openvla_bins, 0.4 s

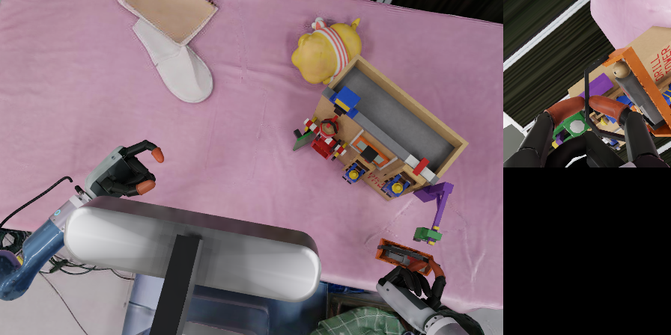R 329 172 857, 44 -83 33, -58 1 81, 4, tips 28 109 104, 23 114 135, 4 69 73, -14 77 67, -32 79 67. L -170 7 812, 90 1 -43, 23 -86 46, 38, tips -17 91 122, -3 124 150, 7 71 81, 25 77 72, 45 80 77. Camera 1111, 0 -18 -98

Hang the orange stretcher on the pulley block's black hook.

130 121 129 128 128 128 0 128 128 128 128 128 128 128 128 128 128 128 128 128 128 128 128 128 128 128 128 128 104 128 128 128 128 128 128 128 128 128 128 128 128 128 128 128
